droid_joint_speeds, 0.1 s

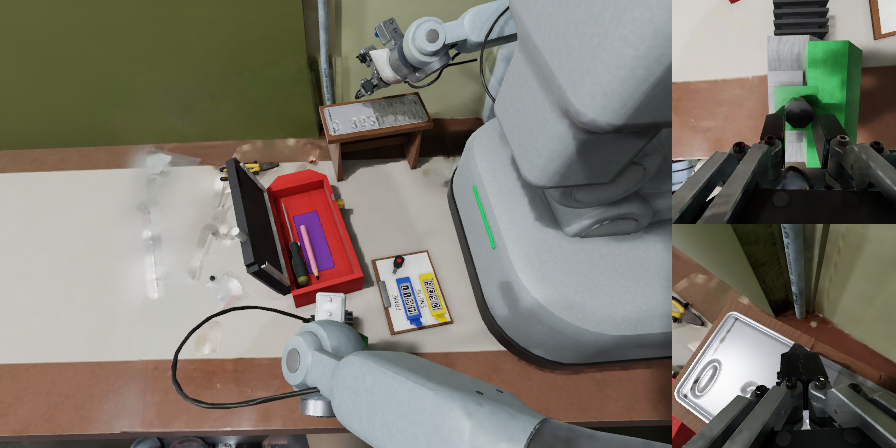R joints -103 71 36 123 65 -18 60, 258 -423 204, 40 -45 -80, -79 -61 -5, 0. L joints -6 -32 81 -90 -17 15 42, 380 248 149, -2 -25 -97, -99 12 -1, 20. Camera 379 439 911, -3 -54 -84, -100 8 -1

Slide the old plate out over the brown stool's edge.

[0.09, 0.00, 0.05, -0.03, 0.09, -0.09, 0.14, 1.00, 0.00, 0.00, 0.00, 0.00, 0.00, 0.00, 0.00, 1.00]
